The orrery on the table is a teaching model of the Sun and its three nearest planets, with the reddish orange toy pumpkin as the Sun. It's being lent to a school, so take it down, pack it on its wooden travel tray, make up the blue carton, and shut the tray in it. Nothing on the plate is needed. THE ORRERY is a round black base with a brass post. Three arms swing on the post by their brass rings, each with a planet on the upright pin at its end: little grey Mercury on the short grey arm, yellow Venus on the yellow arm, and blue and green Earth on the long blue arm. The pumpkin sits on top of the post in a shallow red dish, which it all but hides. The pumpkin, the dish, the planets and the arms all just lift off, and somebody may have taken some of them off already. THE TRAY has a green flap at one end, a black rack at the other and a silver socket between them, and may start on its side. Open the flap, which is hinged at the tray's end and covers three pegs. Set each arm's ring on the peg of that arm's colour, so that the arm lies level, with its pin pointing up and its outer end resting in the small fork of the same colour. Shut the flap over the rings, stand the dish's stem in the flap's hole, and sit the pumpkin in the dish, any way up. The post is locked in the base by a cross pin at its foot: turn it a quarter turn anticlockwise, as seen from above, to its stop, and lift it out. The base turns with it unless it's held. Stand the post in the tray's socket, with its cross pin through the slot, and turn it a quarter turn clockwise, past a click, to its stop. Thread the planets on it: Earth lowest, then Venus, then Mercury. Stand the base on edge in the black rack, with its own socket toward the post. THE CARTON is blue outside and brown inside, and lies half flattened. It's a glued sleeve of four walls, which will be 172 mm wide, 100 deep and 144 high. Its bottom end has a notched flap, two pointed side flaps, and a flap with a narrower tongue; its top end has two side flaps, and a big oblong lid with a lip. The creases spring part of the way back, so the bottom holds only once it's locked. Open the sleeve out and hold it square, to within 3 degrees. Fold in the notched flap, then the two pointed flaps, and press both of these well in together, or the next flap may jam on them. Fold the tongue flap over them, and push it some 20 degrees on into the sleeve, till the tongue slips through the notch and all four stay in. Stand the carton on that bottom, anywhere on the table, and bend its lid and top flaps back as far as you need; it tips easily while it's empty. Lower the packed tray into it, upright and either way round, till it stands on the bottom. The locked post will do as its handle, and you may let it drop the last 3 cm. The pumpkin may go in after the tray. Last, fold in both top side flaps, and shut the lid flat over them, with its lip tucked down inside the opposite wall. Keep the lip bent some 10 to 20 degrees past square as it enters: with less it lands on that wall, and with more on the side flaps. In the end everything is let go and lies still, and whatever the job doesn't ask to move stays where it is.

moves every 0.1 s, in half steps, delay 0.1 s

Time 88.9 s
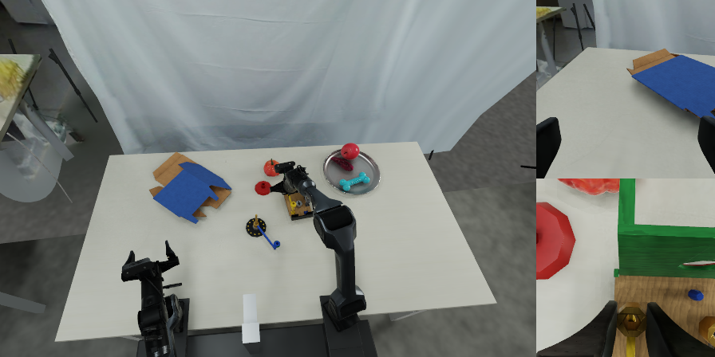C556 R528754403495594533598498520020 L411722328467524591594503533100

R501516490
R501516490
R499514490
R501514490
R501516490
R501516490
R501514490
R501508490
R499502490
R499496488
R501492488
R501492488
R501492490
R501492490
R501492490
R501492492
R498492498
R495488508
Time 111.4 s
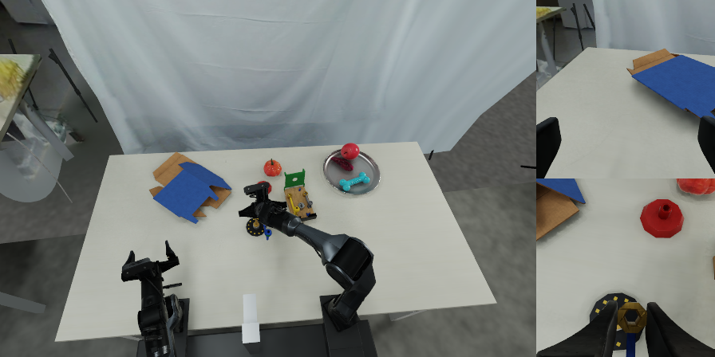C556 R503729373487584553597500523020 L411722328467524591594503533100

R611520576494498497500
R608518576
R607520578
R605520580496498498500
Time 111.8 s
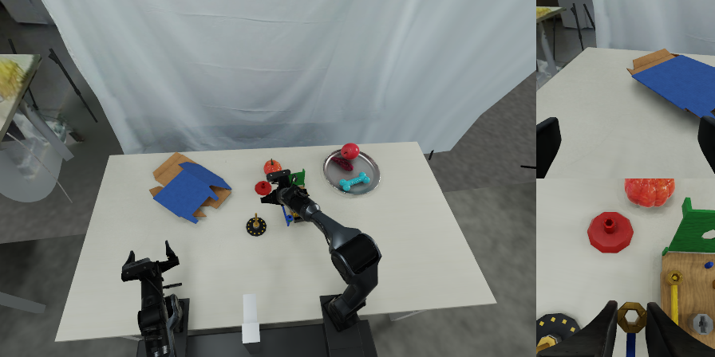C556 R522731386488585551597499523020 L411722328467524591594503533100

R603518582
R601518584
R580536572
R559552560
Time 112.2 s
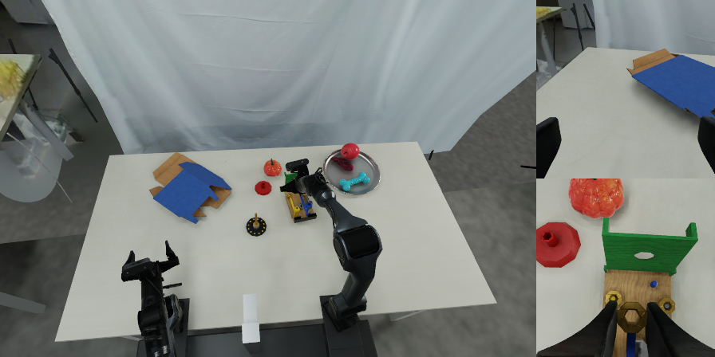C556 R539734399489586550597498524020 L411722328467524591594503533100

R530566541
R513570529498500500500
R500568522
R498566518
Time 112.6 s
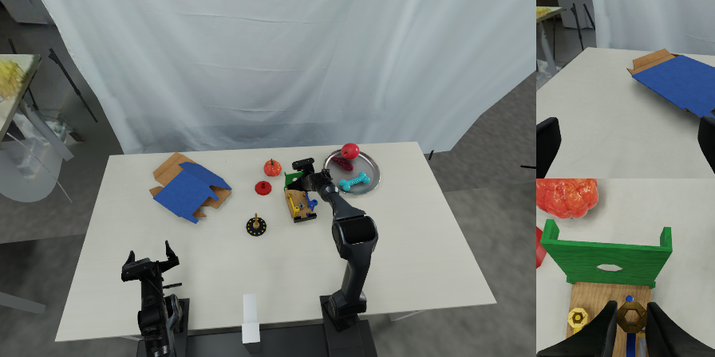C556 R542744405489586550597498525020 L411722328467524591594503533100

R497552514
R497540510
R497532508
R497530508
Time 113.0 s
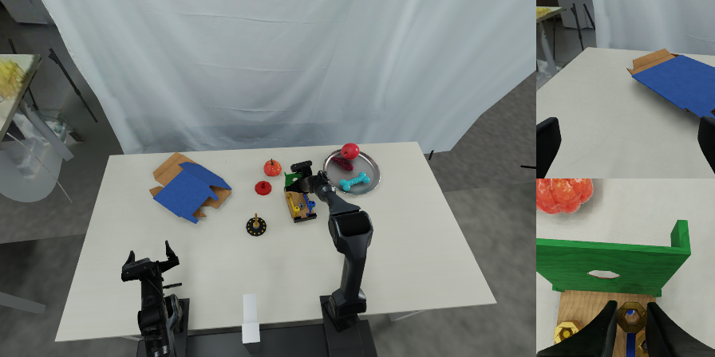C556 R541750407489586550597498525020 L411722328467524591594503533100

R497522506
R497514506
R500506504
R500504504
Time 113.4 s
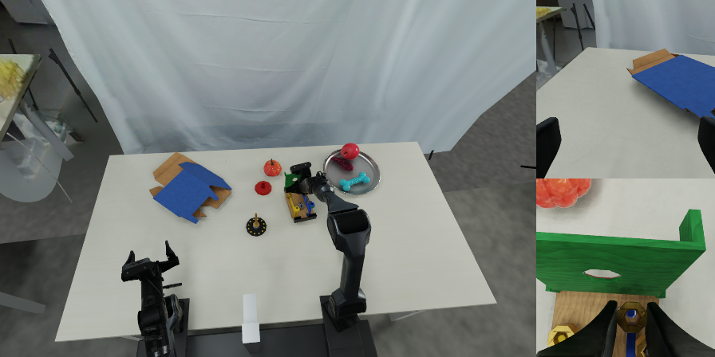C556 R541752407489586549597498525020 L411722328467524591594503533100

R500506504
R500506504
R500504502
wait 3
R500504500
R500506498500500502500
R500506498
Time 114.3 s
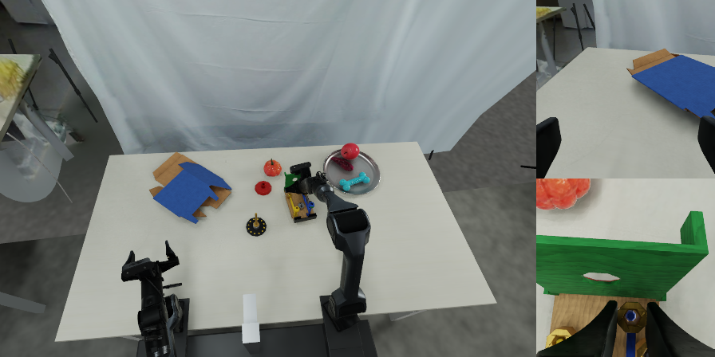C556 R541753407489586550597498525020 L411722328467524591594503533100

R500506498
R502508496
R505510494
R505510494
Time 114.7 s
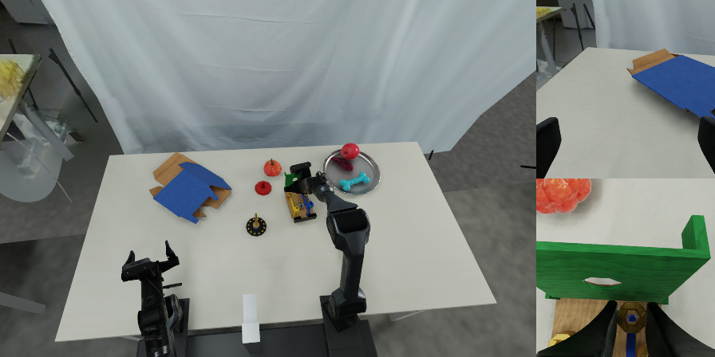C556 R541753408488586550597499524020 L411722328467524591594503533100

R505512494
R505514492
R505516492
R505516492
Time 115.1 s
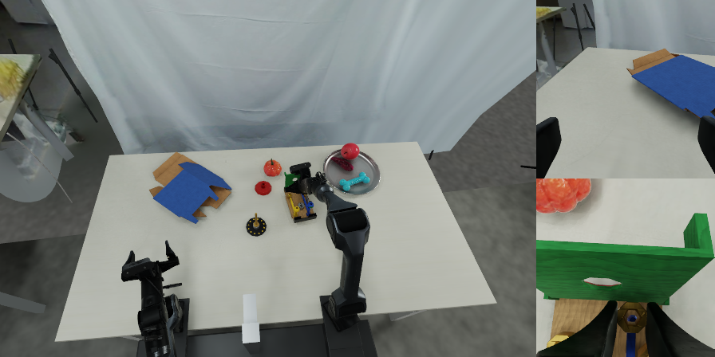C556 R541754408488585550597499524020 L411722328467524591594503533100

R505516492
R505518492
R505520492
R505520490
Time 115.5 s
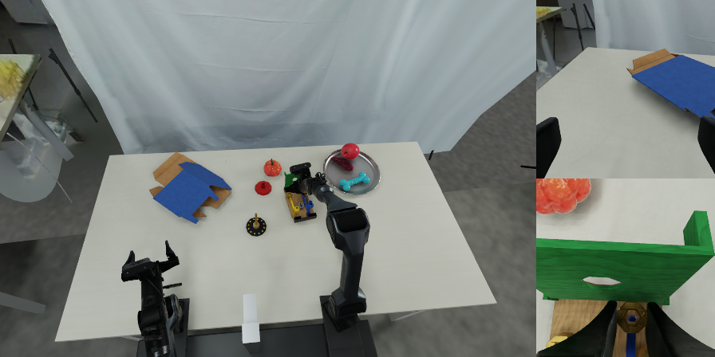C556 R541754408488585551597499524020 L411722328467524591594503533100

R505520490
R505520488
R505520488
R505520488
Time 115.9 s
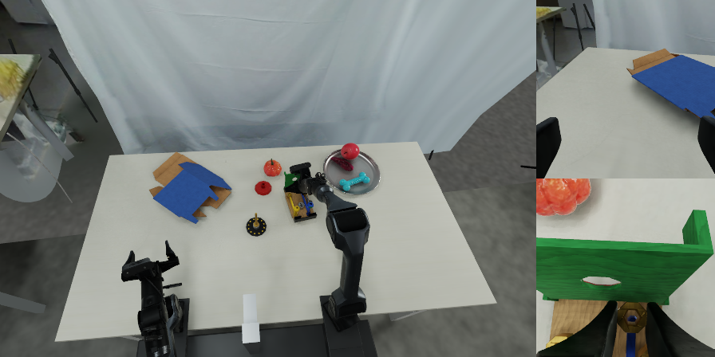C556 R541754409488585552597499525020 L411722328467524591594503533100

R505518488
R505518488
R505518488
R505516488
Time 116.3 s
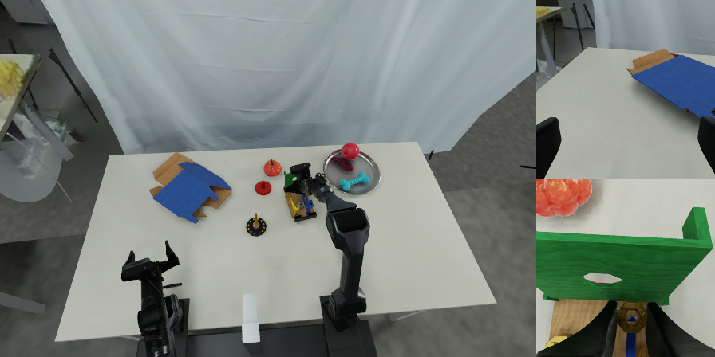C556 R540754409487584552597499525020 L411722328467524591594503533100

R505516488
R505516488
R505516488
R505516488494502499500
R505516488494502499500
R505516488494502499500
R505516488494502499500
R505516488494502499500
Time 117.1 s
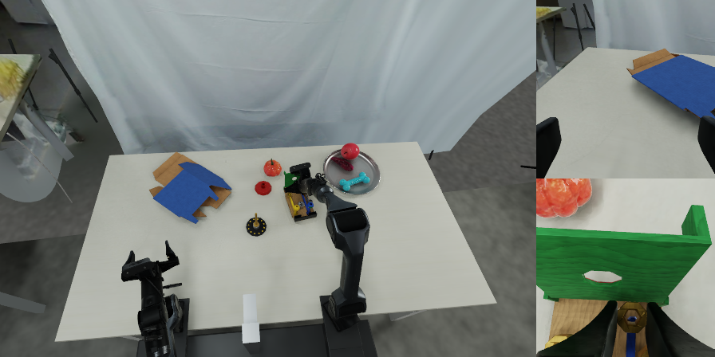C556 R540754409487584553597499525020 L411722328467524591594503533100

R505516488494502499500
R505514488492502499500
R505514488492502499500
R505514488492502499500
R505510488492502499500
R505504488492500499500
R505498488492500499500
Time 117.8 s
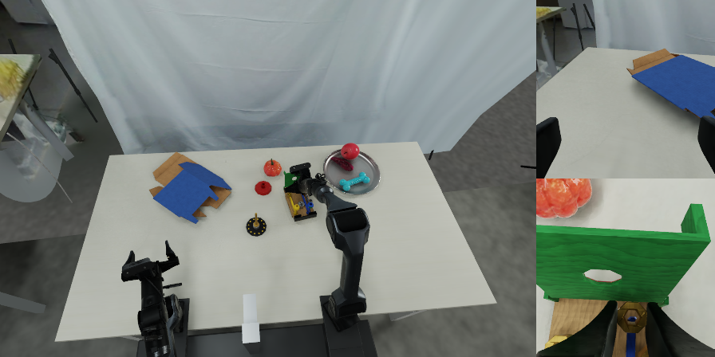C556 R540754409487584553597499525020 L411722328467524591594503533100

R505492492494502499500
R505488494
R504484496
R502484496
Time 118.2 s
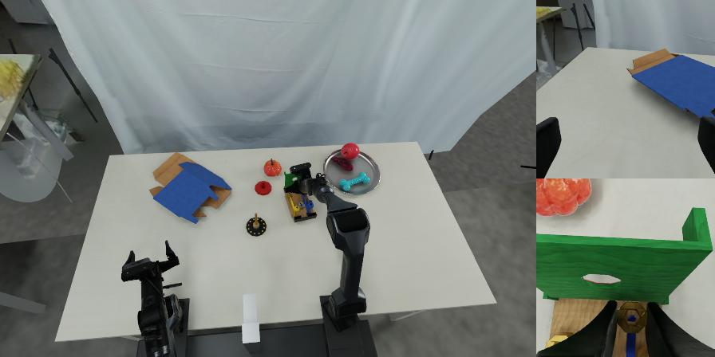C556 R541754408487585552597499525020 L411722328467524591594503533100

R502484496
R499478506
R499478508
R499478508
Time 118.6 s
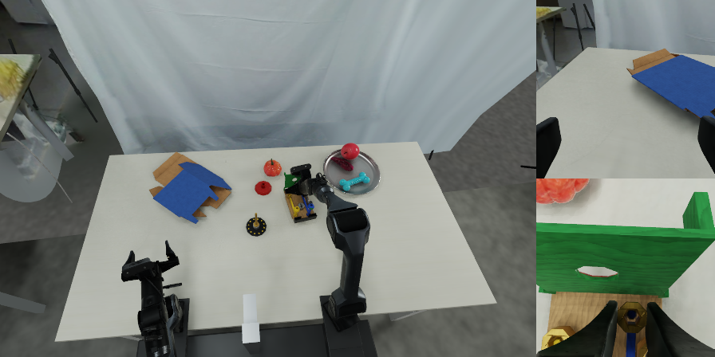C556 R541755407488586549597500524020 L411722328467524591594503533100

R499478508
R499478508
R499480508
R499480508
R497482508
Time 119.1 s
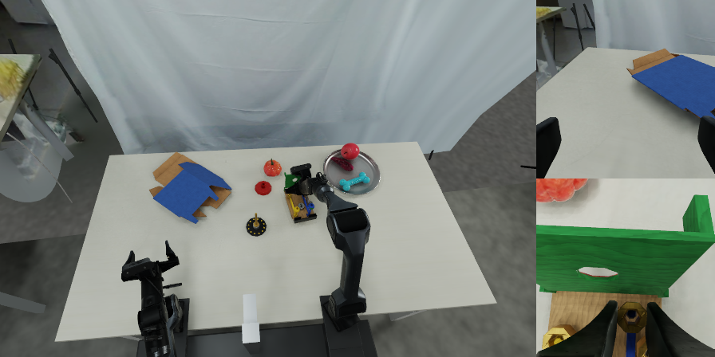C556 R541754406488587548597500524020 L411722328467524591594503533100

R497486508
R497492508
R499496506
R500498504
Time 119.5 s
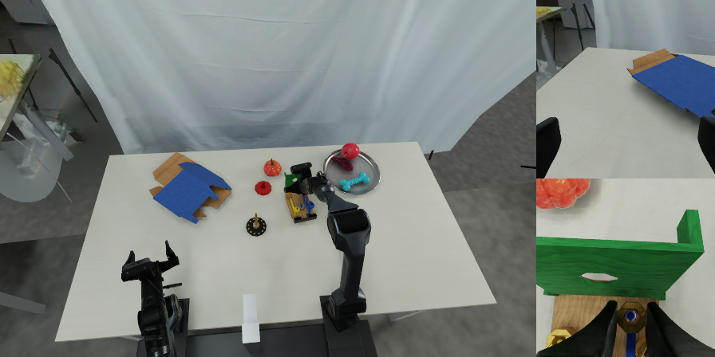C556 R541753407488586549597500524020 L411722328467524591594503533100

hold
hold
hold
hold
hold
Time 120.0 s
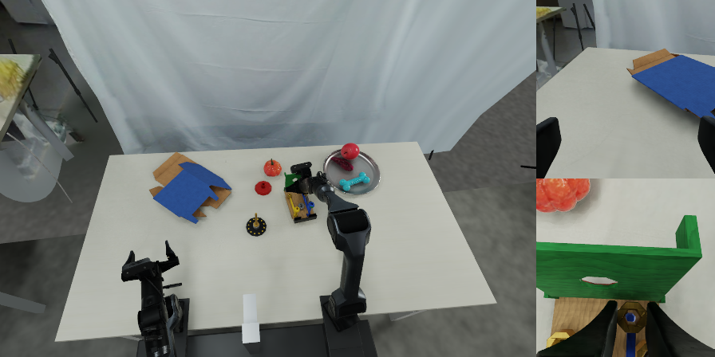C556 R541753407488586550597500524020 L411722328467524591594503533100

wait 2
R500504498498500498500
R500506496
R500506496
R498506496
R498506496
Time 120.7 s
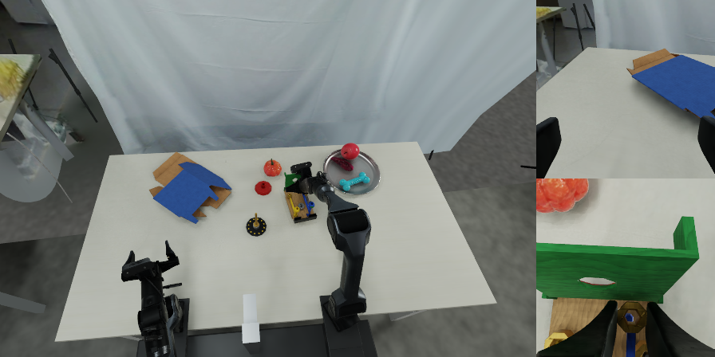C556 R542753408489586550597499524020 L411722328467524591594503533100

R498506496
R498506496
R498506496
R498506496
R498506496
R498506496
R496506496
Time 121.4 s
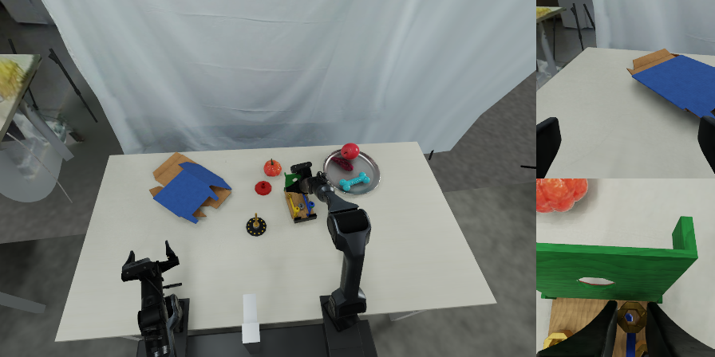C556 R542753408489586550597499524020 L411722328467524591594503533100

R498504496
R498504496
R500504496
R500504498
hold
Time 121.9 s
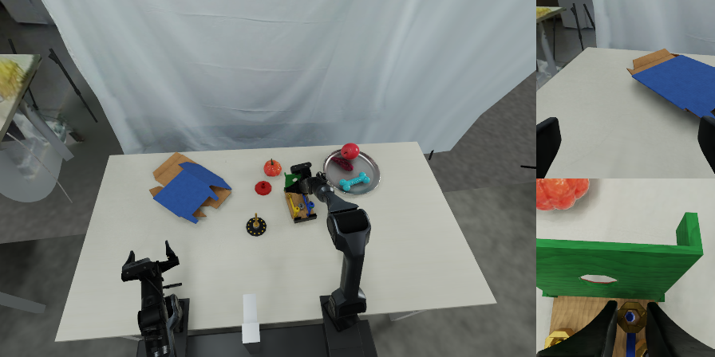C556 R541753407489586550597499524020 L411722328467524591594503533100

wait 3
R498500500498498500500
R498500500
R498502498
R498502500
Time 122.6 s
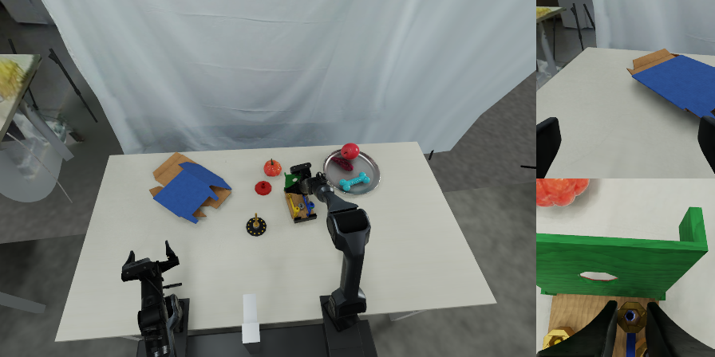C556 R541754407489586549597498525020 L411722328467524591594503533100

R498504500
R498504500
R498504500498500502500
R498504500
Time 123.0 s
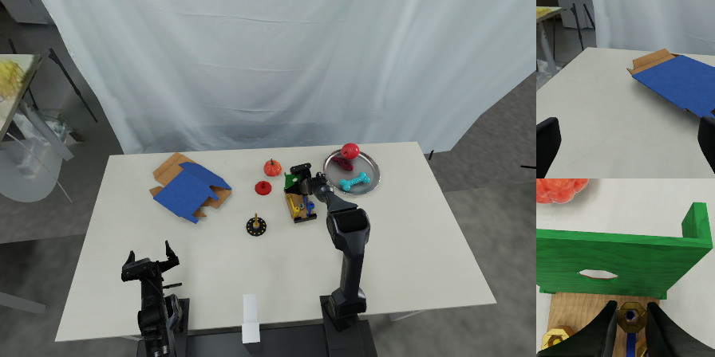C556 R541754407489587548597498525020 L411722328467524591594503533100

hold
hold
hold
hold
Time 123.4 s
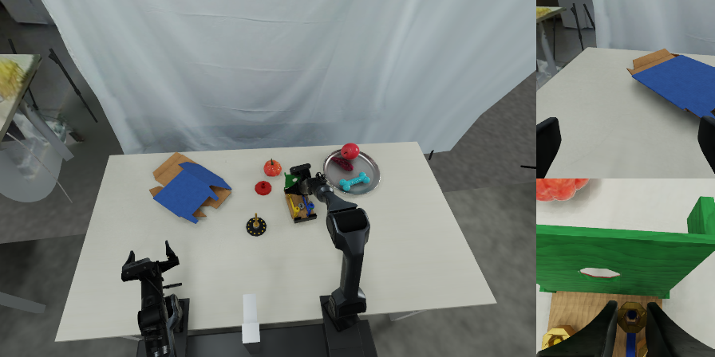C556 R541755407489587548597499525020 L411722328467524591594503533100

R500502500
R502506500
R502510500502502500500
R502512500
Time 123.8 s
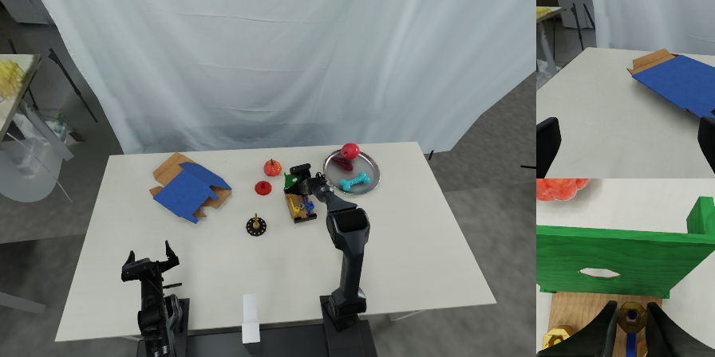C556 R541755407488587548597499525020 L411722328467524591594503533100

R502510500
R502508500
R502504500
hold
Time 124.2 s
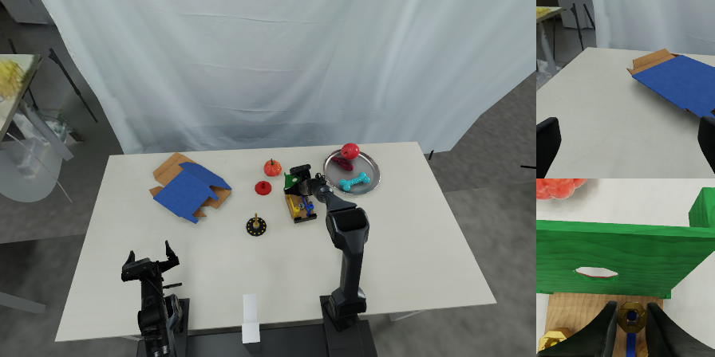C556 R541756407488587548597499525020 L411722328467524591594503533100

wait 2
R500502500502500500514
R500502500502500500511
R500502498500500500506
hold
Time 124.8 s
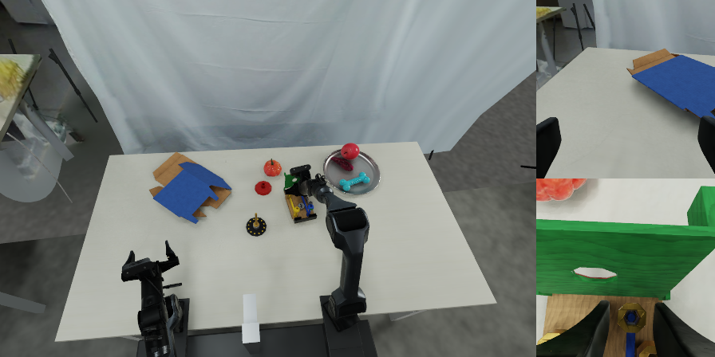C556 R541756407488586549597499524031 L411722328467524591594503533100

hold
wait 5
R503478486
R508456475
R505422470500500500470
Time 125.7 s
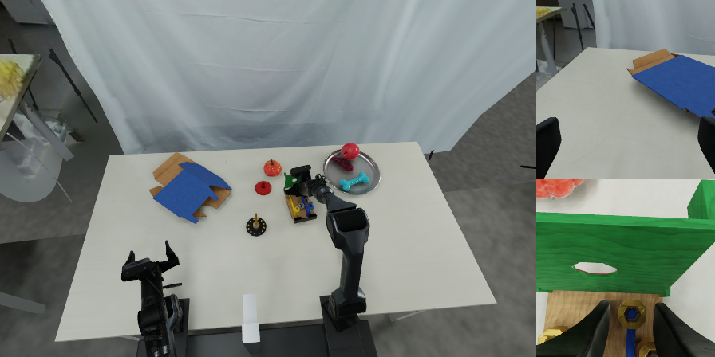C556 R541755405488587548597499524031 L411722328467524591594503533100

R498396476504500502470
R489378493504500504484
R479370510506500505500
R468396543506500505500
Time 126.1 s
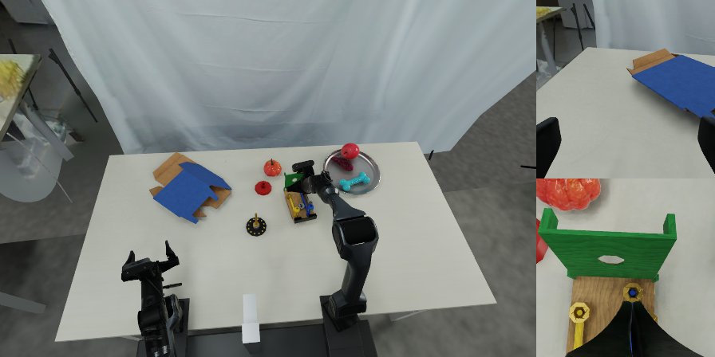C556 R541738403488586549597500525000 L411722328467524591594503533100

R464428565506500503500
R468460569
R471492574
R471508578
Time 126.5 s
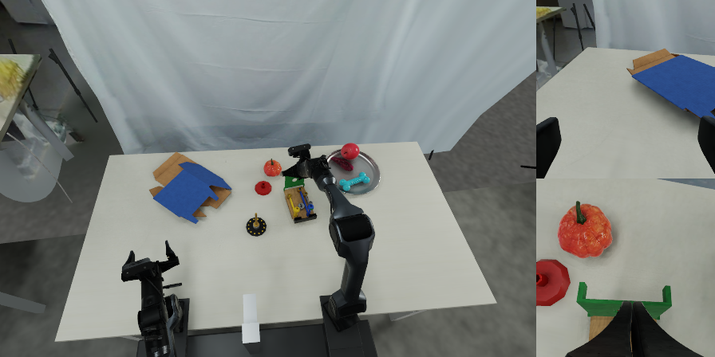C556 R535729413486585551597500525000 L411722328467524591594503533100

R473510576
R481532551
R489552529
R498550504500500502500
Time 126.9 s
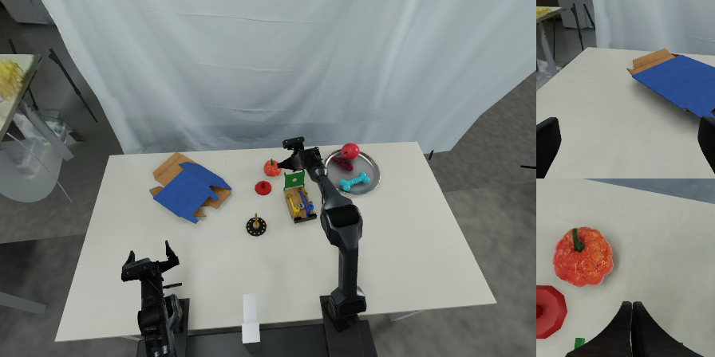C556 R532735422487586550597500525000 L411722328467524591594503533100

R503540488500500500500
R509514463496500500500
R513488447494500499500
R516476435492500499500
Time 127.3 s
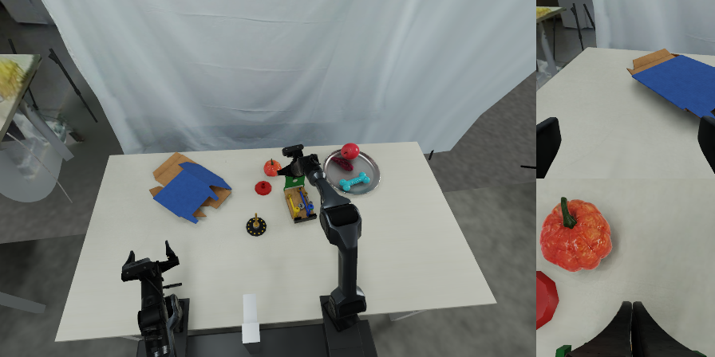C556 R533741416488588546597500525000 L411722328467524591594503533100

R517482429490498499500
R517504427488498497500
R519520429486500497500
R516536439486500497500
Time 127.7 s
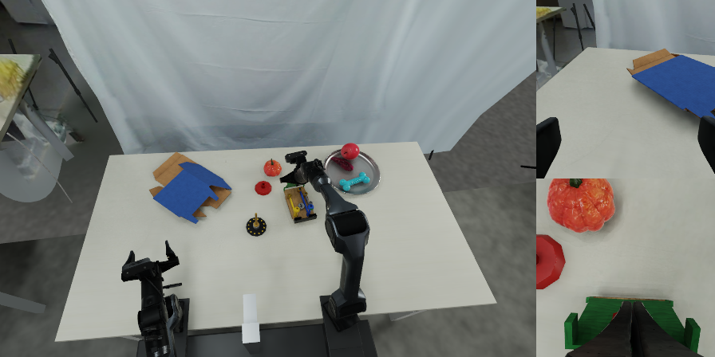C556 R536741404489591540597500525000 L411722328467524591594503533100

R513538451488500499500
R507530468492500499500
R504526482496500500500
R501522490498500500500
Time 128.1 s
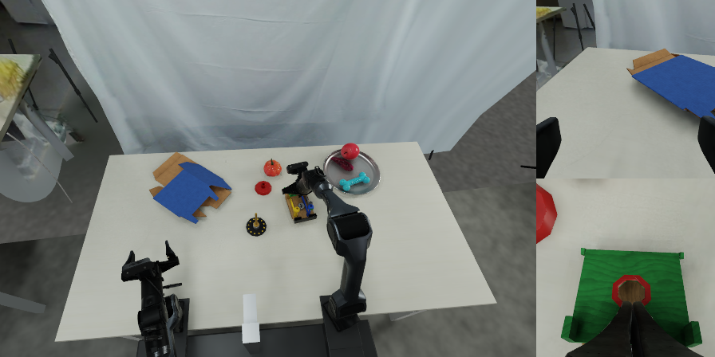C556 R538748397491594533597500525000 L411722328467524591594503533100

R501522494498500500500
R501522494
R500516498
R498516498498500500500
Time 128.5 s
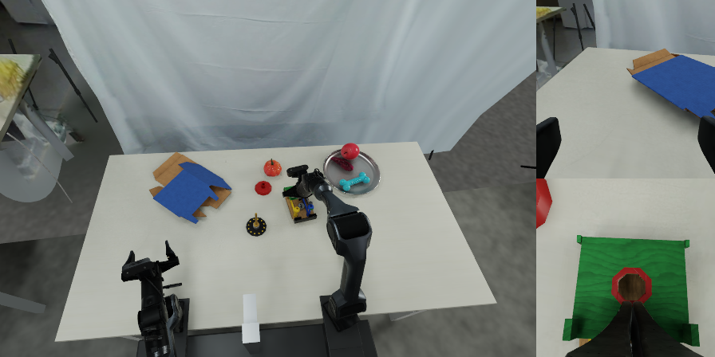C556 R539750395492594532597500525000 L411722328467524591594503533100

R498516500
R498518500498500500500
R500520500496500500500
R500518500
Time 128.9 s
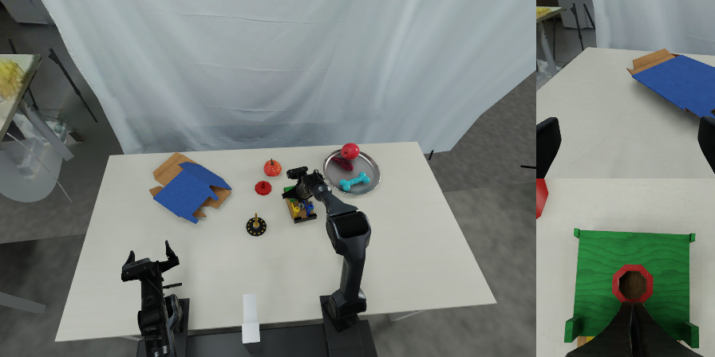C556 R539753394492595530597500525000 L411722328467524591594503533100

R500512500
R498506502
R498504502
R498502504
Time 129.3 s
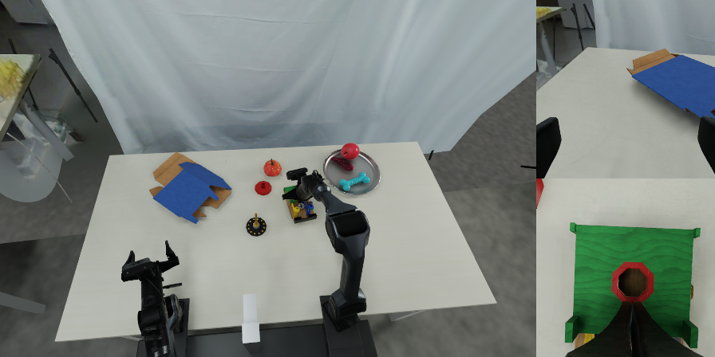C556 R539754394492595529597500525000 L411722328467524591594503533100

R498502504
R498502504
R498502504
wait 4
R500476500 L518466526492514501460
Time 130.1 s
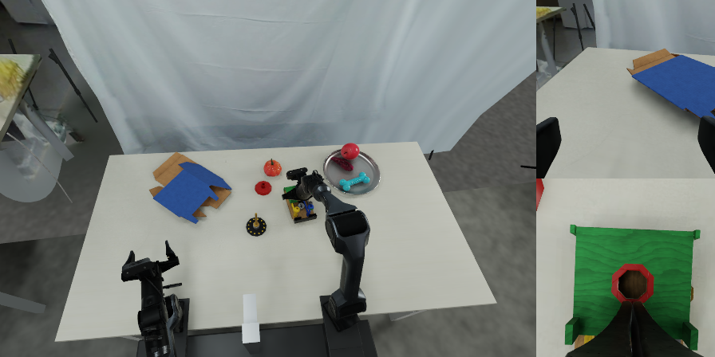C556 R539754394492595530597500525000 L411722328467524591594503533100

R502448502 L533432553484528501460
R502440500 L553408581482540502460
R502438500 L562402596484544503469
R502454500 L569422607482544502482
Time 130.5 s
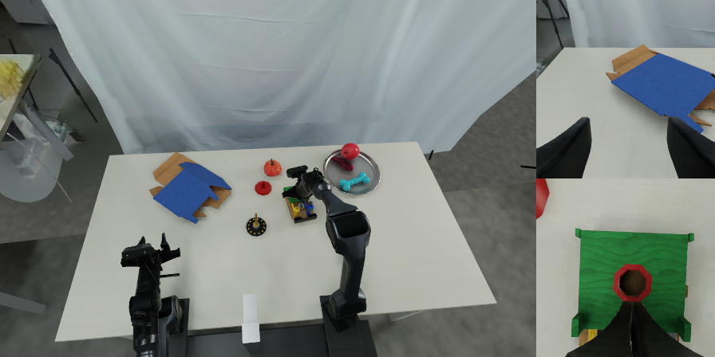C556 R539749395492595529597500525000 L418711338484535592599506515042

R504470500 L570440613480544502494
R504478500 L574462617480542502500
R504480500 L578474618480542502500
R504480502 L586492614480540502500
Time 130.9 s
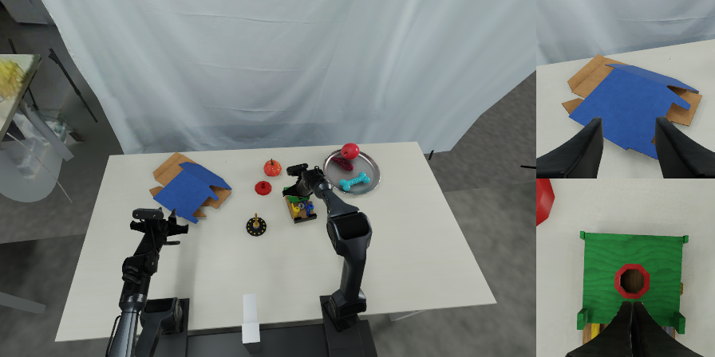C556 R539748394492596528597500525000 L428703357505546589599509490037

R504480502 L588502611482540502500
R504482502 L595516605484538503500
R504488500 L597528601484538503500
R502494500 L600536595486536503500
